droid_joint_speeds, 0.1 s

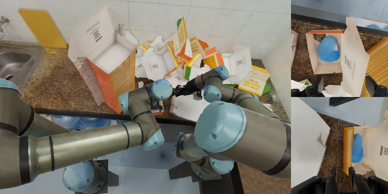R joints 61 -98 137 -120 -57 -29, 409 -209 115, 16 55 -82, -2 83 55, 25. L joints 16 -97 123 -121 -64 -72, 361 -26 195, 45 6 -89, -3 100 5, 78. Camera -64 64 914, 50 -9 -86, -10 -99 4

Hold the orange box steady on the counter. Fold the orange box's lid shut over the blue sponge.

[0.00, 0.00, 0.00, 0.00, 0.00, 0.00, 0.71, -0.15, -0.24, 0.16, 0.04, 0.14, -0.16, 0.11]
